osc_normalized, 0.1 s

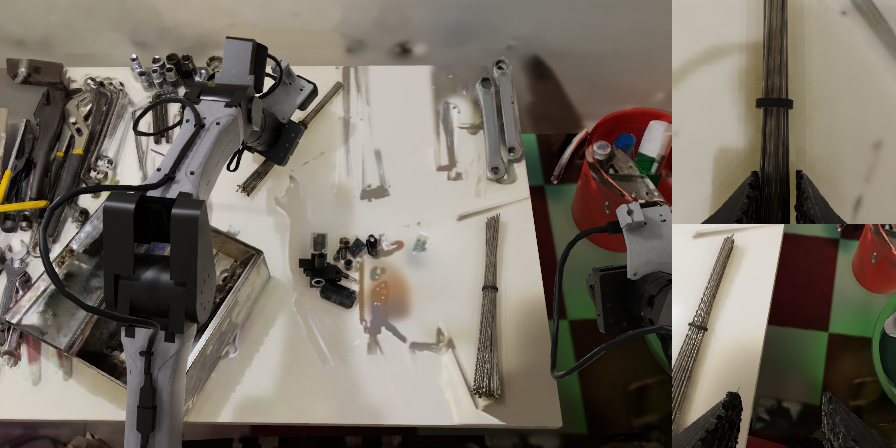R 276 -289 154, 53 6 -84, 13 -99 1, 41. L 577 109 16, 38 -29 -88, -59 -81 1, 19. Camera -6 11 855, 46 2 -89, 0 -100 -3

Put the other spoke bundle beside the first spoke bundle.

[0.000, 0.000, 0.000, 0.000, 0.000, 0.000, 0.13, -0.008, 0.005, 0.036, 0.001, 0.005, -0.001, 1.00]
